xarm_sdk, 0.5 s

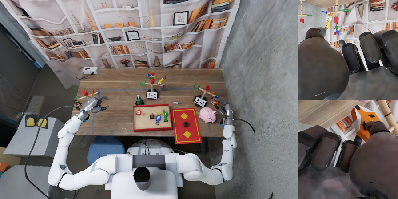R 520 -573 156, 72 52 -46, -63 77 -11, 12, tips -33 -153 230, -33 -171 229, -9 -140 134, 11 -142 126, 27 -153 114. L 448 298 328, 26 -77 -58, 92 3 39, 36, tips -41 147 228, -41 193 229, -13 148 138, 9 151 137, 24 157 120. Camera -110 -33 1416, 47 2 -88, 0 -100 -2
right.set_servo_cartesian([519.9, -573.1, 156.3, -166.5, 61.7, -129.0])
right.set_gripper_position(102)
right.move_thumb(-32.9, -153.5, 230.3)
right.move_index(-32.8, -171.5, 229.4)
right.move_middle(-8.7, -140.2, 134.4)
right.move_ring(11.1, -142.2, 126.1)
right.move_little(27.2, -152.6, 113.7)
left.set_servo_cartesian([448.4, 298.3, 327.7, 146.1, 45.9, 65.8])
left.set_gripper_position(329)
left.move_thumb(-41.3, 146.5, 228.2)
left.move_index(-41.5, 192.6, 229.1)
left.move_middle(-13.1, 148.5, 138.4)
left.move_ring(9.0, 150.5, 137.2)
left.move_little(24.0, 157.3, 119.5)

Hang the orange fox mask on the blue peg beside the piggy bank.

right.set_servo_cartesian([528.4, -578.7, 150.2, -166.6, 61.5, -129.0])
right.set_gripper_position(0)
right.move_thumb(-33.1, -153.2, 230.5)
right.move_index(-33.0, -172.2, 229.7)
left.set_servo_cartesian([448.3, 298.1, 327.7, 146.1, 46.0, 65.8])
left.set_gripper_position(323)
